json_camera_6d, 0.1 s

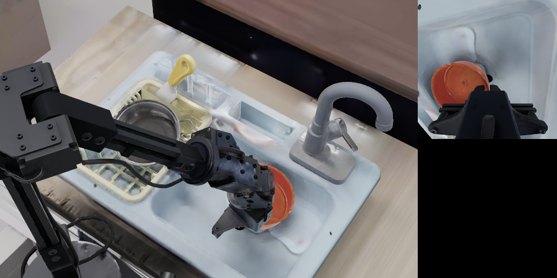R 43 100 857, 3 38 93, -72 65 -25, 7. Camera 794, 0 -60 -80
{"arm": {"position": [0.043, 0.100, 0.857], "rotation": [0.698, 0.655, -0.289, -0.715, 0.654, -0.247], "gripper": 0.007}}

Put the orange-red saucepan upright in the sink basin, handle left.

{"arm": {"position": [0.057, 0.108, 0.851], "rotation": [0.767, 0.571, -0.294, -0.641, 0.706, -0.301], "gripper": 0.000}}
